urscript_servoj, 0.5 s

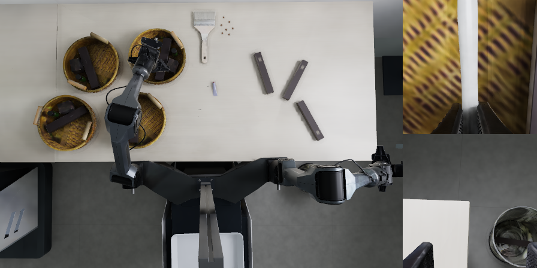R joints -89 87 -48 1 21 0, 7 -673 132, 3 -57 -82, -100 -1 -3, 56. L joints -14 132 -97 13 60 -8, 448 227 31, 9 19 -98, -22 -95 -21, 9. Camera 110 2 1146, 4 1 -100, -3 -100 -1
servoj([-1.5457, 1.5230, -0.8315, 0.0144, 0.3605, 0.0003]) # right
rq_move(112) # right
servoj([-0.2449, 2.3115, -1.6926, 0.2248, 1.0497, -0.1420]) # left
rq_move(232) # left

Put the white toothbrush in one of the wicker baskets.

servoj([-1.5029, 1.4231, -0.8570, 0.0039, 0.5652, 0.0003]) # right
rq_move(111) # right
servoj([-0.2496, 2.3204, -1.6926, 0.2265, 1.0462, -0.1453]) # left
rq_move(255) # left
